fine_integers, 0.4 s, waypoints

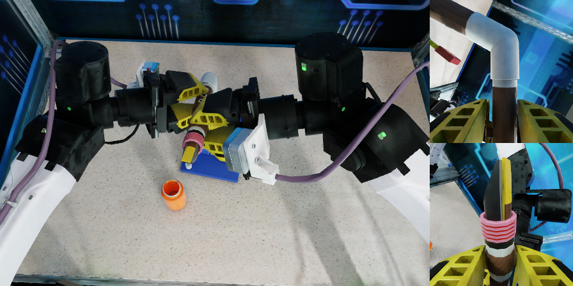R 254 59 406, -4 96 -27, 46 26 85, 28. L 332 67 358, 32 -91 -25, 45 -9 89, 29. Camera 34 34 826, 43 1 -90, 4 -100 1
25424,5901,40619,-5056,-22137,-16658,2757,33238,6669,35849,17001,6643,-495,2948

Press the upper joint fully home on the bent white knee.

25949,6099,40102,-4997,-22177,-16561,0,33234,6671,35849,17002,6645,-497,0
